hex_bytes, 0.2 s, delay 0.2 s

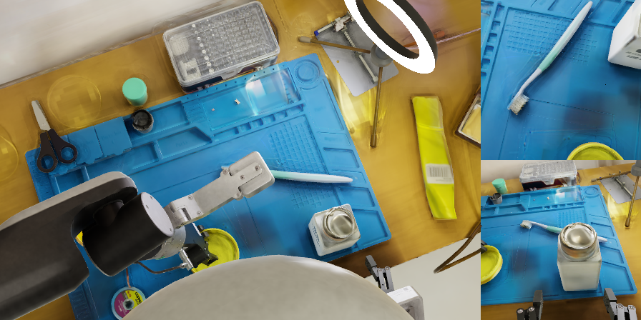R 141 1040 105, -33 45 83, 94 10 33, 69. L -58 1077 168, 26 95 15, 52 -1 -85, 3. Camera 1107, 0 97 25, 100 0 0

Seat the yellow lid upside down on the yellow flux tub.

8516CE784A6C754A2A0008337A6687895B048E7FFF
